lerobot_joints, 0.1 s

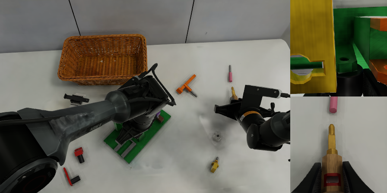R joints 7 107 -19 16 -47 -1, 347 -310 37, 78 -13 -61, -17 -98 0, 20. L joints -53 118 -82 13 62 -107, 267 16 75, 13 13 -98, 70 -71 0, 31. Camera -1 15 684, 52 -4 -85, -9 -100 0
{"right_j1.pos": 7.2, "right_j2.pos": 107.0, "right_j3.pos": -19.0, "right_j4.pos": 15.9, "right_j5.pos": -47.0, "right_j6.pos": -1.3, "right_grip.pos": 20, "left_j1.pos": -52.9, "left_j2.pos": 117.8, "left_j3.pos": -81.5, "left_j4.pos": 13.5, "left_j5.pos": 61.7, "left_j6.pos": -106.7, "left_grip.pos": 31}

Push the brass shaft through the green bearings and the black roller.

{"right_j1.pos": 12.0, "right_j2.pos": 100.1, "right_j3.pos": -18.0, "right_j4.pos": 14.8, "right_j5.pos": -39.2, "right_j6.pos": -3.5, "right_grip.pos": 0, "left_j1.pos": -52.9, "left_j2.pos": 117.8, "left_j3.pos": -81.5, "left_j4.pos": 13.5, "left_j5.pos": 61.7, "left_j6.pos": -106.7, "left_grip.pos": 0}
